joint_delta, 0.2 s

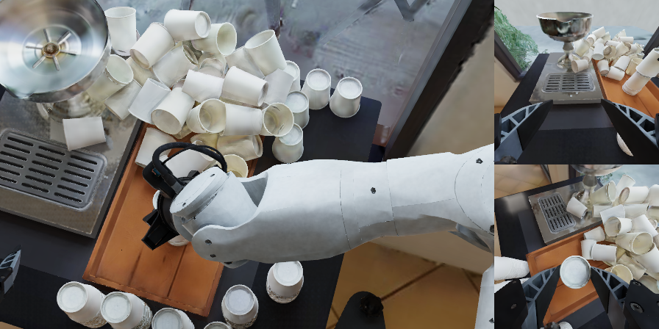R joints 9 -75 -19 -105 134 26 -47, 396 123 166, 36 35 -86, 70 -71 1, 44. L joints 102 -73 -140 -114 18 38 -83, 352 398 152, 74 -32 -59, -39 -92 2, 80. Camera 114 24 1061, 36 -2 -93, -6 -100 0

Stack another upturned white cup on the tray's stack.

R468489476515465479514499
